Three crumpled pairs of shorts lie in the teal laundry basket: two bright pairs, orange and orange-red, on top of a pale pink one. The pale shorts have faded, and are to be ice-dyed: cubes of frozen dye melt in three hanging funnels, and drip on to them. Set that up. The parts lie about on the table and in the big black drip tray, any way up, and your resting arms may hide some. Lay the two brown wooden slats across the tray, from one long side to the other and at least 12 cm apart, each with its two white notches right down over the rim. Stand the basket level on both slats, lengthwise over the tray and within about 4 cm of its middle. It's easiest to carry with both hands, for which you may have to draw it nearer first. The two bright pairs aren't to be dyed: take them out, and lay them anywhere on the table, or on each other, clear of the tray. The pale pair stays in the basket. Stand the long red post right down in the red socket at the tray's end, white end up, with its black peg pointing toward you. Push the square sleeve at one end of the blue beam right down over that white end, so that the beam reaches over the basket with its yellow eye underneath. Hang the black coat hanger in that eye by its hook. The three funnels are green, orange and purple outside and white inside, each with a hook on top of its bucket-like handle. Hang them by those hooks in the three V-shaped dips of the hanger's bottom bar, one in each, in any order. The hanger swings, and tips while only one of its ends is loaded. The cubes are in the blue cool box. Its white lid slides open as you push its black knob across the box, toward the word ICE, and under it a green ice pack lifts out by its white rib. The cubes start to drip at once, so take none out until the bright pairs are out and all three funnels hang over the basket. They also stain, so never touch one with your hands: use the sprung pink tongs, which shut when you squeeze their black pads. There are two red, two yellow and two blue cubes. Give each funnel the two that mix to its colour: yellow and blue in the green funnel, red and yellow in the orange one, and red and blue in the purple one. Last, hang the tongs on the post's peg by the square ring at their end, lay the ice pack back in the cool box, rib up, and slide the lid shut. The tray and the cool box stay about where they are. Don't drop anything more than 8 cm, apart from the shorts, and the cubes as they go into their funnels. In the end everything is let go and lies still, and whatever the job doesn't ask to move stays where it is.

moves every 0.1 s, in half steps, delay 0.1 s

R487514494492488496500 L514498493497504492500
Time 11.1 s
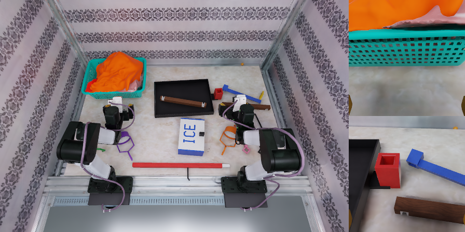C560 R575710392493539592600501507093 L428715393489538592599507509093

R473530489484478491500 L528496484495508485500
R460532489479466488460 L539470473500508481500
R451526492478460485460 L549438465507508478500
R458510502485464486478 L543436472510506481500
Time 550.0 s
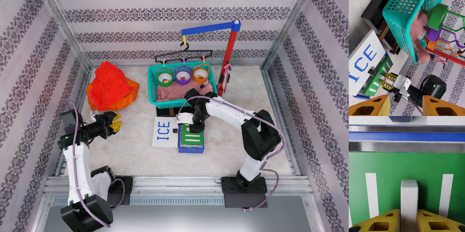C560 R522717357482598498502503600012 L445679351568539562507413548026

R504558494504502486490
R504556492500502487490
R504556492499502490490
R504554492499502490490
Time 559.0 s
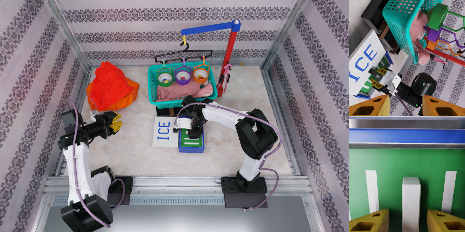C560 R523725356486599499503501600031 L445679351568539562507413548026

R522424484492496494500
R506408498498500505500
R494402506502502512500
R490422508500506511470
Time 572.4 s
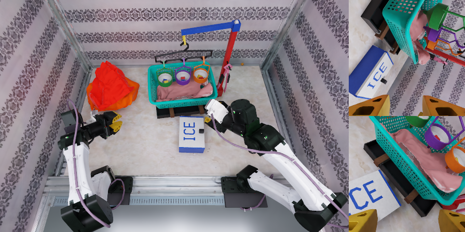C560 R538666354451554569556460572050 L445679351568539562507413548026

done
